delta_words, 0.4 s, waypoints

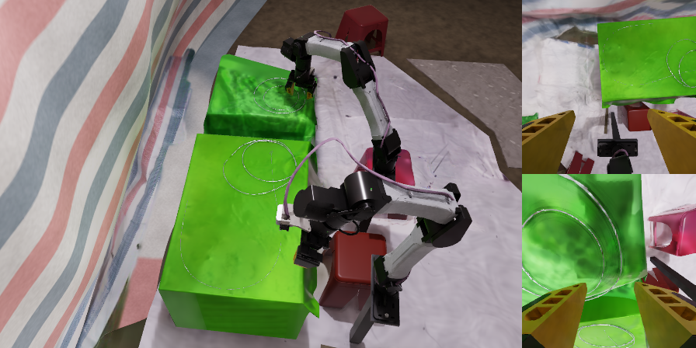R 158 1140 1271, 0 100 -1, 94 0 -34, 61. L 94 890 478, -44 89 9, 15 -3 99, 94. Camera 1192, 0 80 61, 100 0 0

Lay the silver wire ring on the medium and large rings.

R right 1 up 2 away 5 cw 2 open 1 L right 0
